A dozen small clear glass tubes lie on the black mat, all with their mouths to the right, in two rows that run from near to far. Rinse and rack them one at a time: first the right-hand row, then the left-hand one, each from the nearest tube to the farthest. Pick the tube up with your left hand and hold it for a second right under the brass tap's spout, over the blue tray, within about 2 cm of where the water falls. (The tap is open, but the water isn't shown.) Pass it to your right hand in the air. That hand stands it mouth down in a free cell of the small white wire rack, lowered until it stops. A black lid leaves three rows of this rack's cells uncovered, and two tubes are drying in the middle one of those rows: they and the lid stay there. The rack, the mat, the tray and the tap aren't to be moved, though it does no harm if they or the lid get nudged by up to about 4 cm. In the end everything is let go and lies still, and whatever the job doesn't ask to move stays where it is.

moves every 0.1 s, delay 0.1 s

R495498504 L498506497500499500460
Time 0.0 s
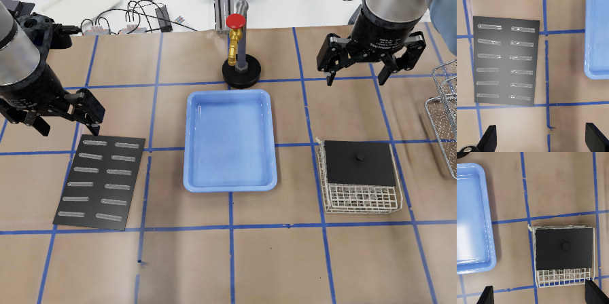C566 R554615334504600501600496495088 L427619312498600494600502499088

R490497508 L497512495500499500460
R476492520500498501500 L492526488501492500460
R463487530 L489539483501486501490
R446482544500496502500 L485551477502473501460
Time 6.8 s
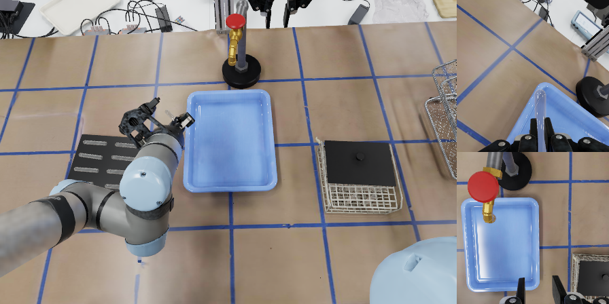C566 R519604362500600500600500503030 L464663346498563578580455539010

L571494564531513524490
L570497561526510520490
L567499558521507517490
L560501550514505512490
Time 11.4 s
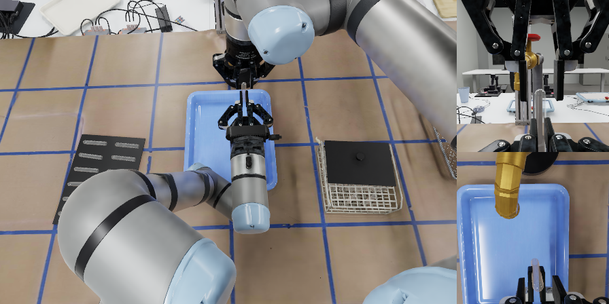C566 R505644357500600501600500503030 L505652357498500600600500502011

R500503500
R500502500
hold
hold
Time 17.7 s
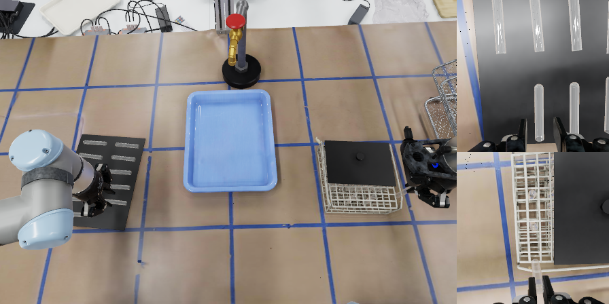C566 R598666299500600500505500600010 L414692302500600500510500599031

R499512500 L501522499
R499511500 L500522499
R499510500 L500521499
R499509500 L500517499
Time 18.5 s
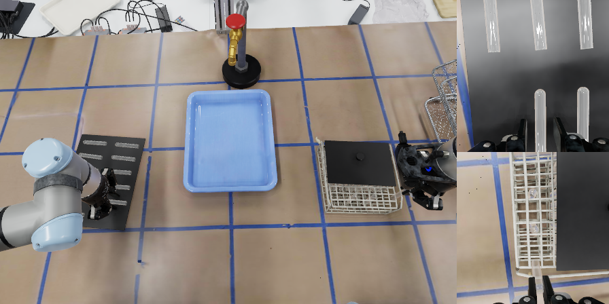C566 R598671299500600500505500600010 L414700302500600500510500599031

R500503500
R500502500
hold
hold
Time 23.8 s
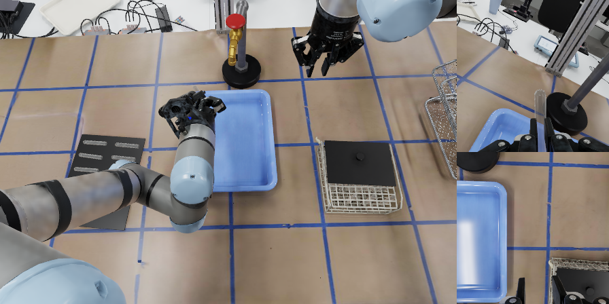C566 R543631356500600500600500506030 L480660362497543590590462521011

R490496510 L557504545512504510490
R495498505 L544505534507502506490
R498499503 L533505526503501503490
L521504516
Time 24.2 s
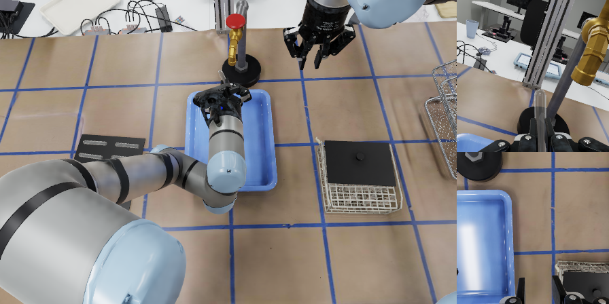C566 R540630359500600500600500503030 L494661374497532595594469513011

L513504510
L507503505
L503503502
L501503501
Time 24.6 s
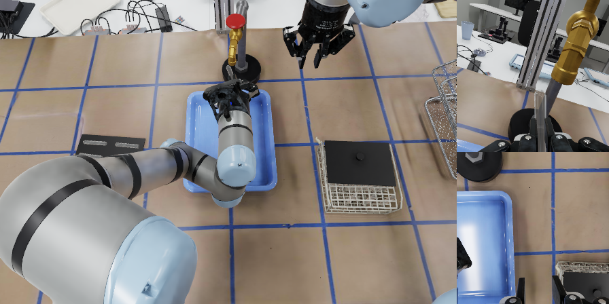C566 R540630359500600500600500503030 L498661377497531595595470512011

L500503500
L500503500
hold
hold
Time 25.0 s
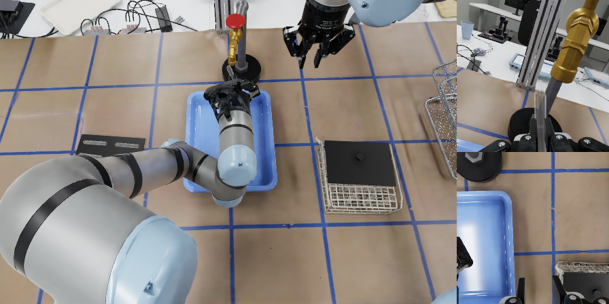C566 R540630359500600500600500503030 L498662377497531595595470512011

hold
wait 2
R494500499
R487500499
R469501498 L500499495502501502490
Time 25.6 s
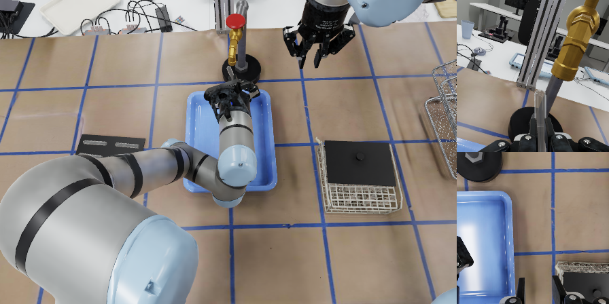C566 R539630359500600500600500503030 L498662377497531595595470513011

R453502497 L501499490504501504490
R434504496 L502496476509502510490
R420506495 L504494464514503514490
R417509495 L509488455518504519490
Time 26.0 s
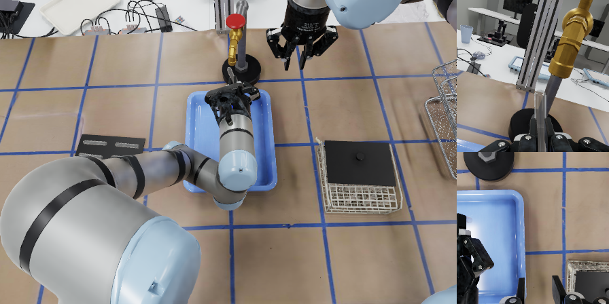C566 R529631359500600500600500503030 L499661374497528596596473511011

R417512494 L513482450521504522490
R434522495 L515478455520503521490
R451531496 L516475461518502519490
R470535498 L514478472514501515490
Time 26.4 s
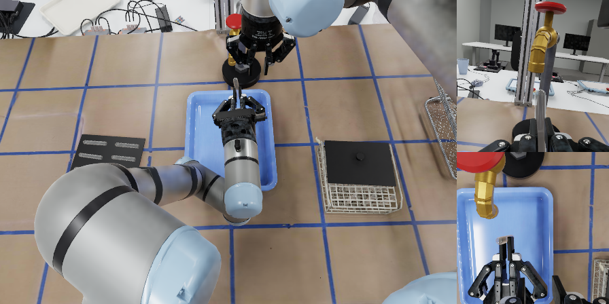C566 R511634357500600500600500503030 L502657364497512599599488504011

R483537499 L512481481511500511490
R491532499 L508488488507500507490
R496525500 L505493493504500504490
R498517500 L503496497502500503490
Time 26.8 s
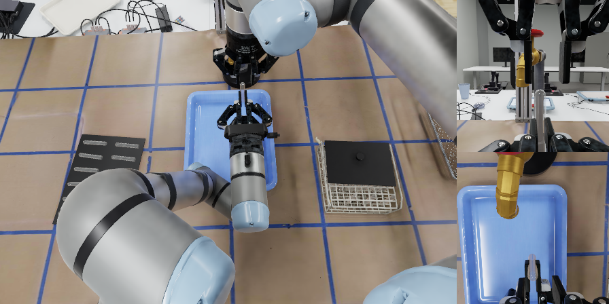C566 R505642357500600500600500503030 L505653358497501600600498503011

R499510500 L501498498
R499506500
R499503500
R499502500
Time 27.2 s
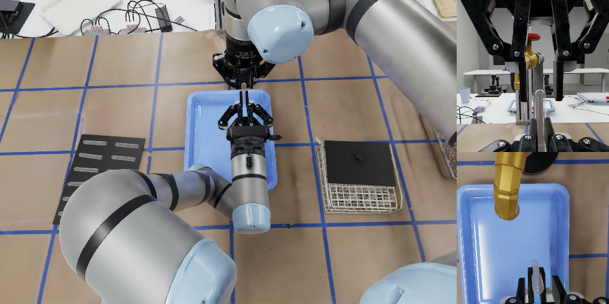C566 R505645357500600500600500503030 L505652357497500600600500503011

hold
hold
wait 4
R500499500500500500470
R500499500500500500470
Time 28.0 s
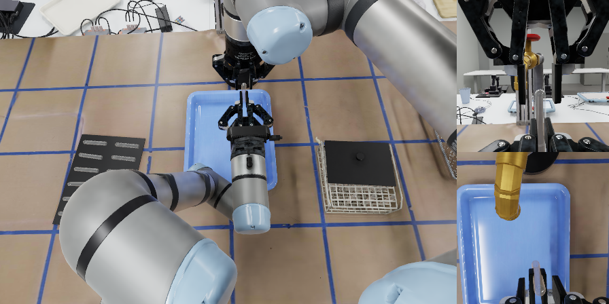C566 R505645357500600500600500503030 L505652357497500600600500503011

R500499500500500500470
hold
R501499500500500500481
R500499500500500500490
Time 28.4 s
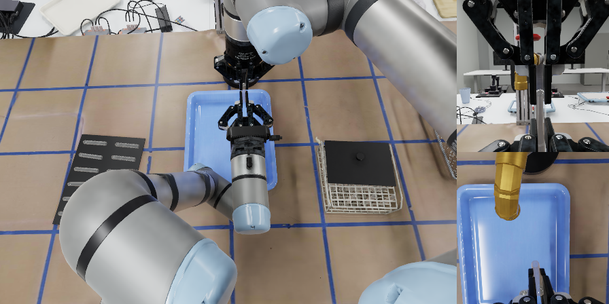C566 R505645357500600500600500503010 L505652357497500600600500503011

R500499500500500500490
R500499500500500500490 L500500500500500500520
L501500500500500500520
L500500500500500500520
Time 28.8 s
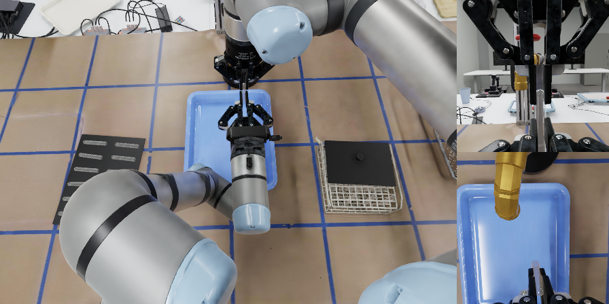C566 R505645357500600500600500503010 L505652357497500600600500503011

L500500500500500500520
L500500500500500500516
hold
hold
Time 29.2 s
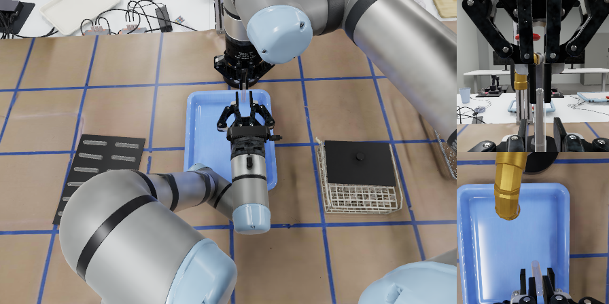C566 R505645357500600500600500503010 L505652357497500600600500503031

L500500493
L500500486
L489500469498500497500
L478499455496500495500
R507500499 L456500454488499487500
R514500499 L438503458480498480500
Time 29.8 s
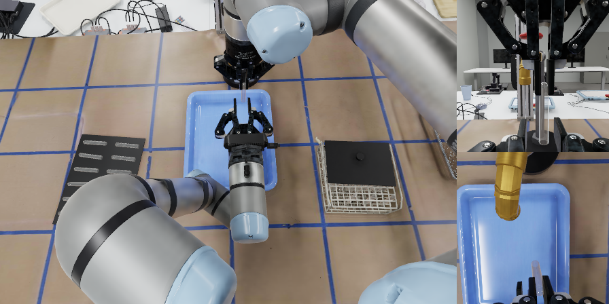C566 R505645357500600500600500503010 L503653351497502600600499503031

R535501495 L428508463472495472500
R553501491 L423513467466493466500
R573501480500495500490 L422517467462489463500
R587502470500491500490 L422520466460485462500
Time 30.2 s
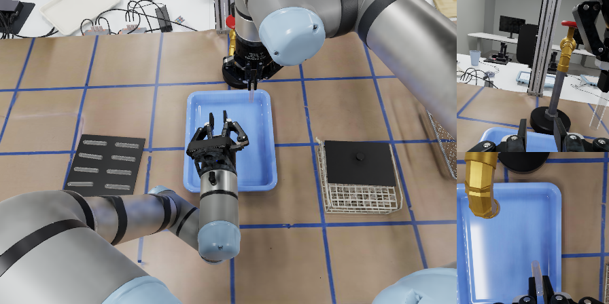C566 R512645356500600500600500503010 L487654343497523597598479508031

R590502461500479500490 L423523465458481463500
R588503456500469500490 L424524463458478464500
R582504451500459500490 L424524462458475466500
R577504449500453500490 L425524462458472467500
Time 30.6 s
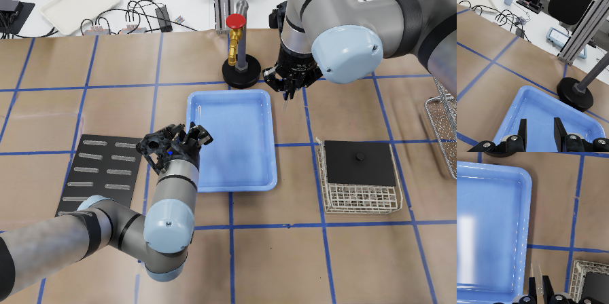C566 R533645348500600500598500518010 L469659336497555583585458532031

R573504446500449500490 L426525462458470470500
R570504444500447500490 L427525462458467473500
R568505443500446500490 L428527462458465476500
R566506441500445500490 L429528464458463479500
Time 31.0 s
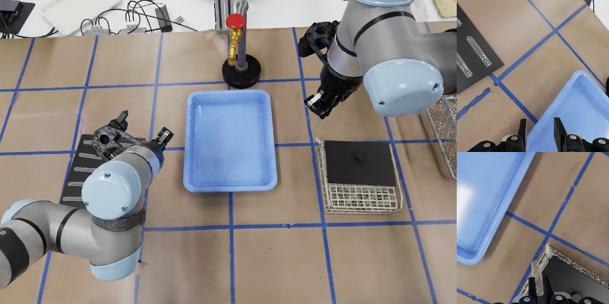C566 R551646336500600500583500556010 L450665327497582557562456566031

R565507441500445500490 L430531465458462483500
R565509440500445500490 L431535467459462486500
R564513441500447500490 L434541470464466490500
R563516442500449500490 L437546473469470493500
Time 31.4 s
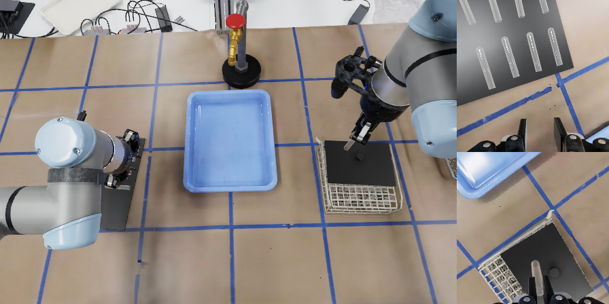C566 R567647322500600500549500587010 L433673319498597525531477592031

R561522445500457500490 L447549479477478496500
R559526447500465500490 L456549484484485498500
R552533454500476500490 L468541490491491499500
R546537461500485500490 L478534494495495499500
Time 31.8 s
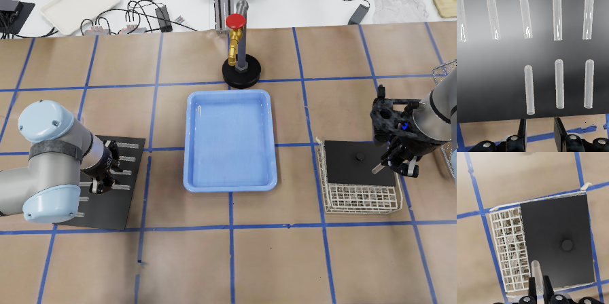C566 R582652308500600500514500599010 L420685314499600503511497599031

R535538471500492500490 L486523496498498500500
R526538479500496500490 L492514498
R517532487 L496508499
R511525492 L498504499
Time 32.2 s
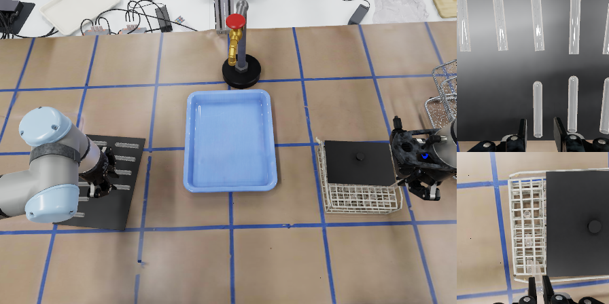C566 R592661301500600500504500600010 L415691313500600500508500600031

R506517495 L499502499
R503511497
R501506498
R500504499
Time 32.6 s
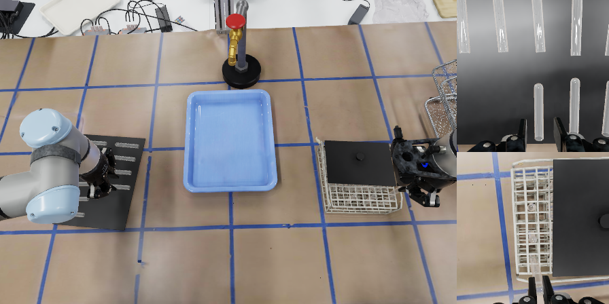C566 R594665299500600501504499600010 L415692313500600500508500600031

R500502499
hold
hold
hold
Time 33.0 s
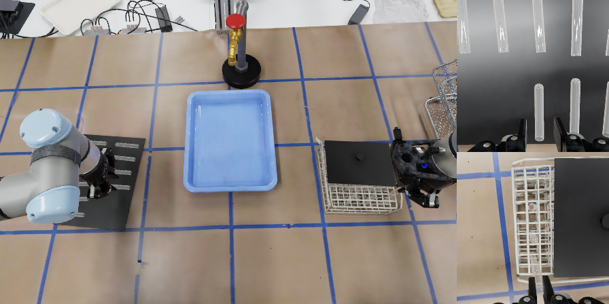C566 R594666299500600500504500600010 L415692312499600500508500600031

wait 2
R500502500 L500505501
R500505500 L500511501
R500507500 L500517501
R500509501 L500523500
R500509501 L500523499
R500510501 L500522499
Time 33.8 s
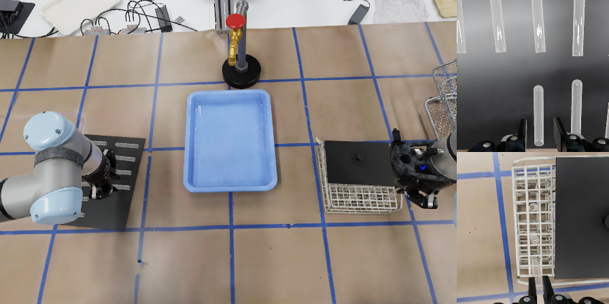C566 R594668299500600500504500600010 L415695313499600501508499600031

R500509501 L500518499
R500509500 L500514499
R500508500 L500509499
R499507500 L500506499
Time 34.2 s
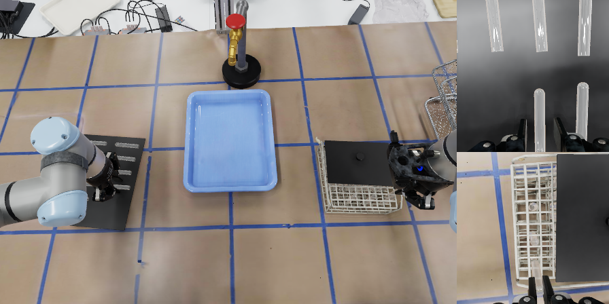C566 R594670299500600500504500600010 L415699313499600501508499600031

R500505500 L500504500
R500504501 L500503500
R500502501 L500502500
hold
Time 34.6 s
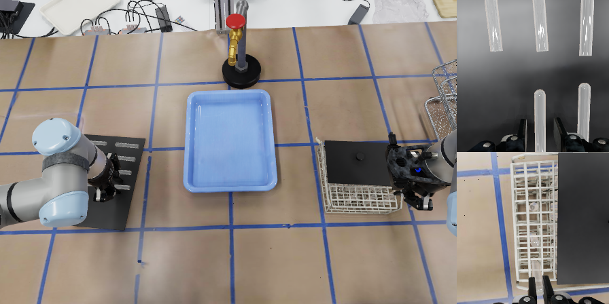C566 R594671299500600500504500600010 L415700313499600501508500600031

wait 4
R500502500
R500505500
R500511500
R500516500
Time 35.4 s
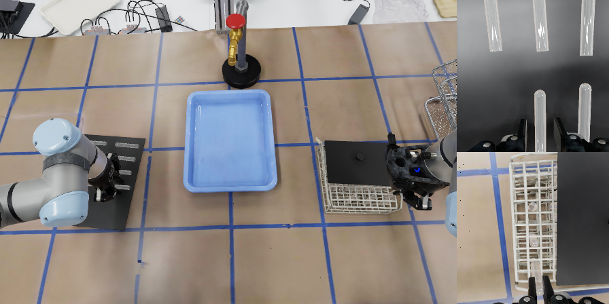C566 R594672299500600500504500600010 L415701313499600500508500600031

R500520499
R500523499
R500523499
R500523500
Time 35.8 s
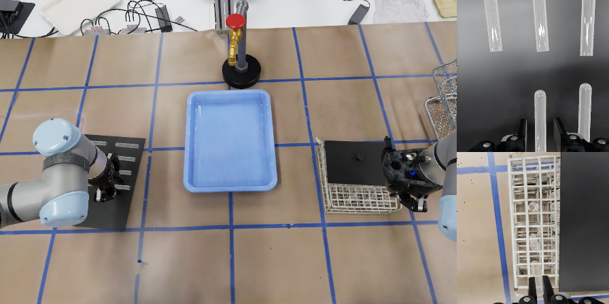C566 R594676299500600500504500600010 L415701313499600500508500600031

R500521500
R500519500
R500516500
R500513500
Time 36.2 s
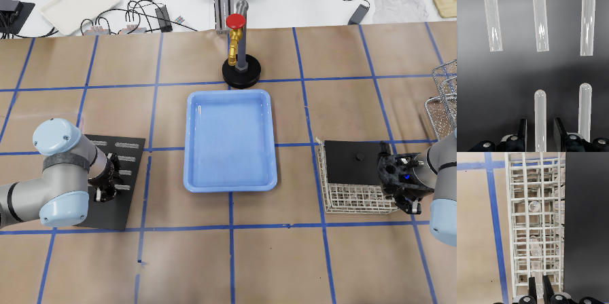C566 R594681299500600500504500600010 L415701313499600500508500600031

R500510500
R500507500
R500505500
R500503500
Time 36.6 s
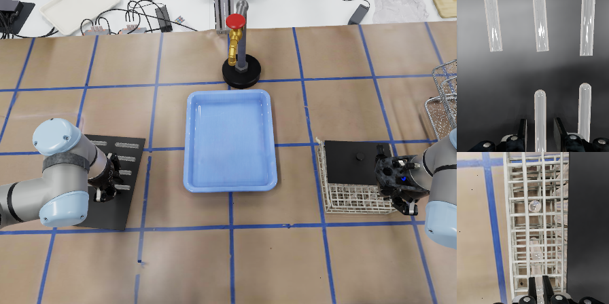C566 R594684299500600500504500600010 L415701313499600500508500600031

hold
hold
hold
hold
R500499500499500500520 L500500500500500500470
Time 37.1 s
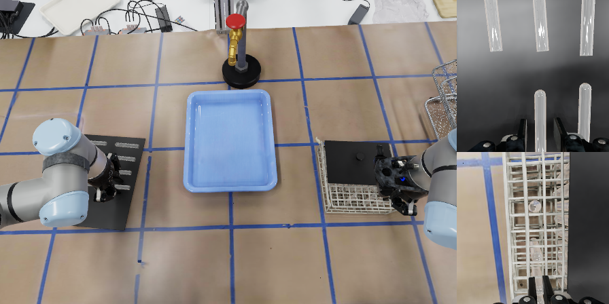C566 R594685299500600500504500600010 L415701313499600500508500600031

R500499500500500500520 L500500500500500500470
R500493500500500500520 L500500500500500500470
R500486501500500500520
R496469506500500500513 L500494500500500500481
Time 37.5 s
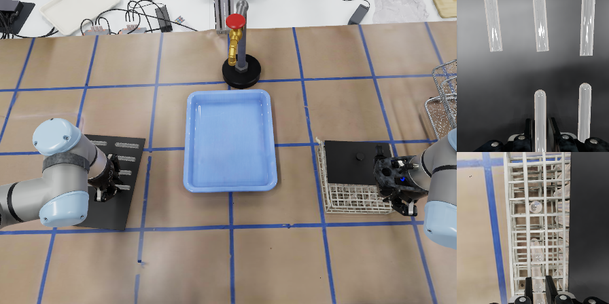C566 R593685299500600500504500600023 L415701313499600500508500600015

R492453511 L501487500500500500490
R480438523500501500500 L505468503501500500490
R470427534500503500500 L509451507502501500490
R462427543500513500500 L521436516508507500490
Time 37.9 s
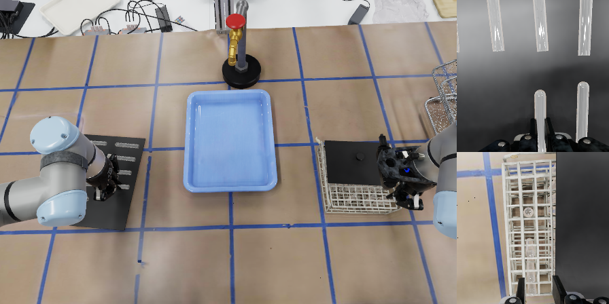C566 R591675302500600500504500600030 L415697313500600500508500600011

R456430548500523500500 L532426524513512501490
R453438551500534500500 L544429532521519503490
R452446551500542500500 L552435539527525504490
R452452552500548500500 L560446544531529507490
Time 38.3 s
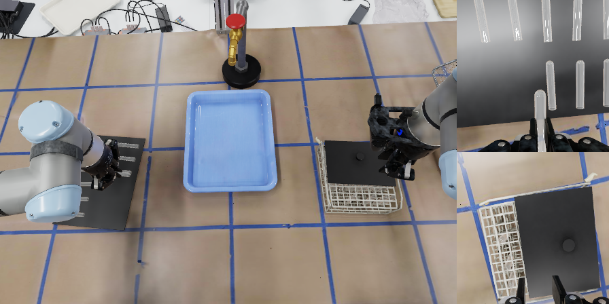C566 R582658313500600500521500598030 L422682318499599510517490598011

R451457553500551500500 L565454548533530509490
R451461554500552500500 L569464550534531512490
R450464554500553500500 L571471551535530514490
R450466555500553500500 L573477552535529516490
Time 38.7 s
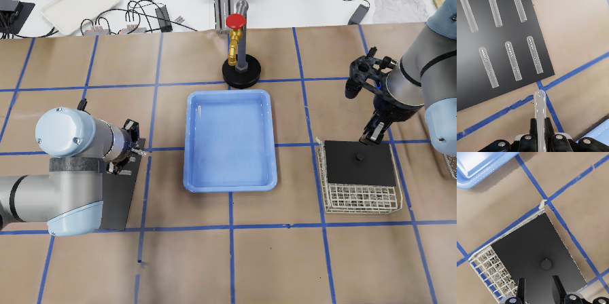C566 R570647326500600500558500581030 L437670330498593537541467585011

R449468555500553500500 L574481552535528518490
R449469555500553500500 L575484553535527521490
R449471556500553500500 L575485554535525522490
R451473554500548500500 L575487554535523525490
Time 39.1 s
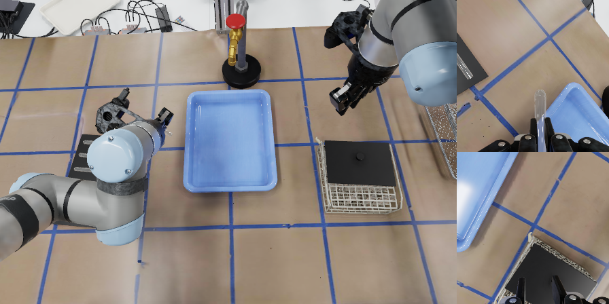C566 R558640339500600500588500548030 L454665343497578563565454560011

R453475552500543500500 L575489554535521526490
R457478547500532500500 L575492554535519527490
R461481542500524500500 L575494554534517528490
R470486533500515500500 L572497552529513524490
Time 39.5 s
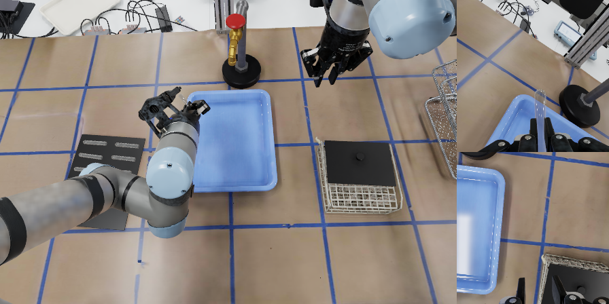C566 R547633352500600500599500514030 L472662357497555583584456532011

R477489525500509500500 L570499551525510521490
R485493516500505500500 L562502545517506515490
R491496510 L555503541512504510490
R495498505 L542504532507502506490
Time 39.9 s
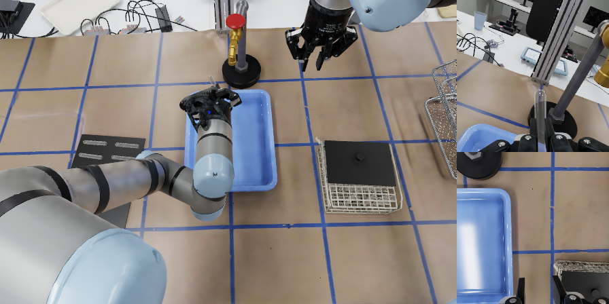C566 R541631358500600500600500504030 L489661369497535594593467515011

R498499503 L532504524504501504490
L520503515
L512503509
L507502505
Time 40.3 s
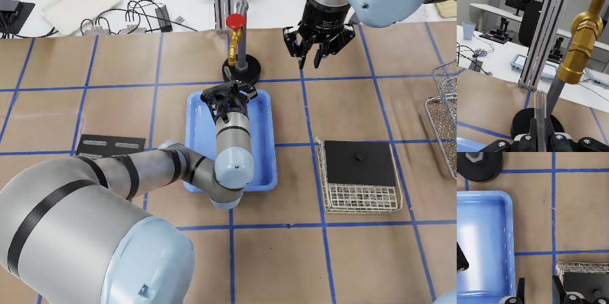C566 R540630359500600500600500503030 L497661376497531595595470512011

L503502502
L502502501
L501502500
L501502500
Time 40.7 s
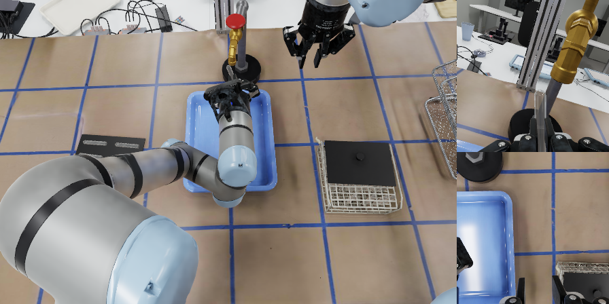C566 R540630359500600500600500503030 L498661377497530595595471512011

hold
hold
hold
hold
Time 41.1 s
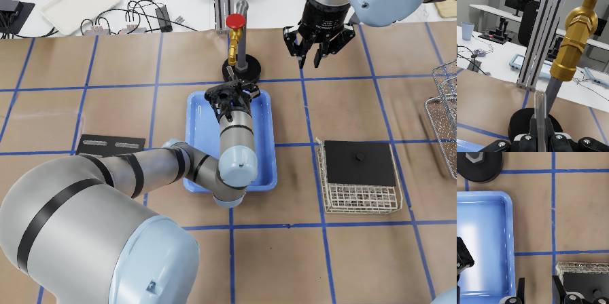C566 R540630359500600500600500503030 L499662377497531595595471512011

hold
R494500499
R488501499
R469502498 L500499495501501501490
R453502497 L500499490503501503490
R434504496 L502496477509502509490
R420506495 L504494464513503514490
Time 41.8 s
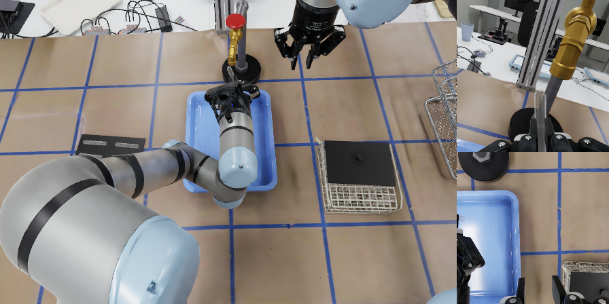C566 R534630359500600500600500503030 L499662376497530595595472512011

R417509495 L508488455518504518490
R417512495 L512482449520504521490
R434522496 L515478455520503521490
R451531496 L516475461518502519490
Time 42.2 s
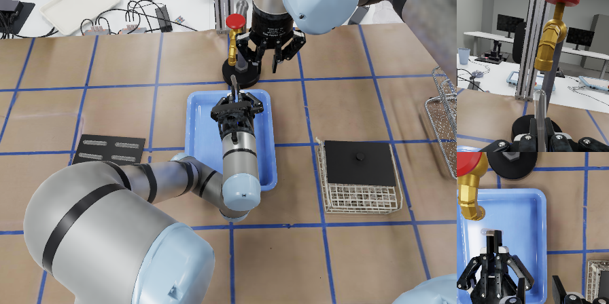C566 R515633358500600500600500503030 L501659366497516599599484506011

R470535498 L514478472514501515490
R483536499 L512481481511500511490
R491531499 L508488488507500507490
R496525500 L505493494504500504490
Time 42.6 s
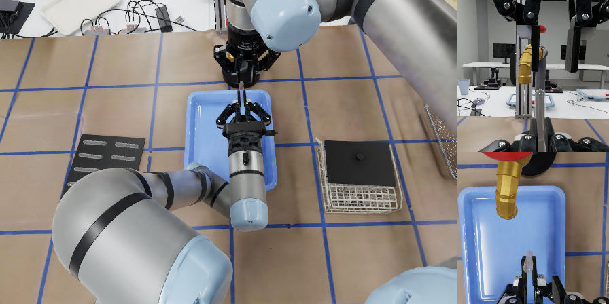C566 R506640357500600500600500503030 L504653359497503600600497503011

R498517500 L503496497502500502490
R499511500 L501498498
R499506500
R499503500
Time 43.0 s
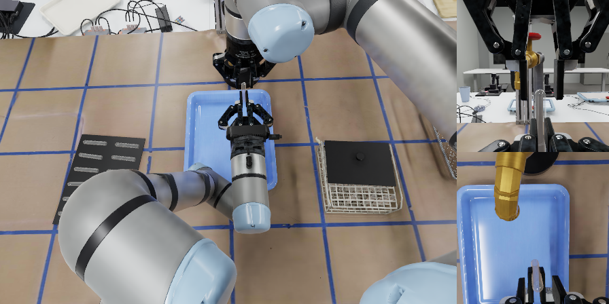C566 R505644357500600500600500503030 L505652358497501600600499503011

hold
hold
hold
hold
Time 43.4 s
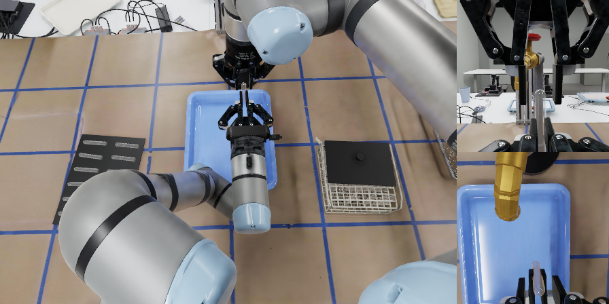C566 R505645357500600500600500503030 L505652357497500600600499503011

hold
R501499500500500500470
R501498499500500500470
R501498499500500500470
hold
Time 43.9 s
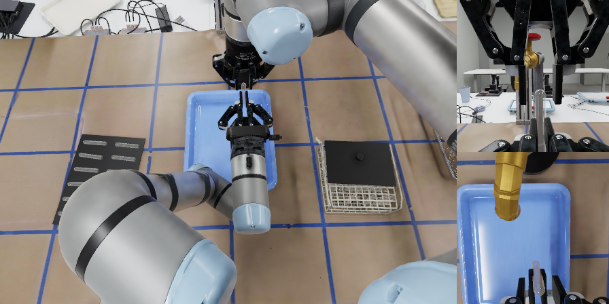C566 R505645357500600500600500503024 L505652357497500600600500503011

R500498500500500500481
R500498500500500500490
R500498500500500500490
R500498500500500500490
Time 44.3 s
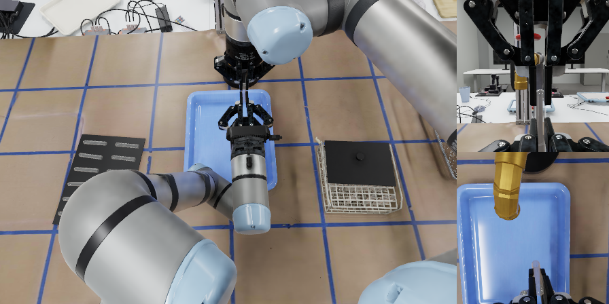C566 R505645357500600500600500503010 L505652357497500600600499503010

hold
hold
L500501501500500501520
L500501501500500501520
